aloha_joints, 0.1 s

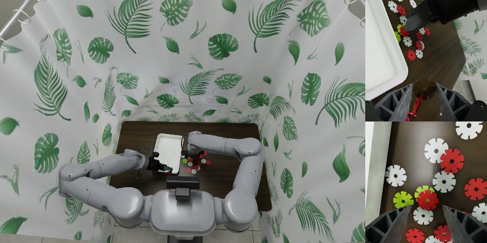R joints -13 -66 -23 -85 153 26 -52, 383 -33 32, 0 7 -100, 12 -99 -7, 41. L joints 14 -20 31 -108 -103 24 -24, 274 93 116, 0 -81 -59, -38 -55 74, 31. Camera -122 -12 1320, 52 3 -85, 3 -100 -1
[0.251, -0.351, 0.534, -1.880, -1.796, 0.427, -0.416, 0.39, -0.227, -1.153, -0.409, -1.477, 2.674, 0.457, -0.916, 0.52]

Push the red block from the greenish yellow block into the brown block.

[0.251, -0.351, 0.534, -1.880, -1.796, 0.427, -0.416, 0.31, -0.245, -1.158, -0.415, -1.460, 2.659, 0.453, -0.898, 0.52]
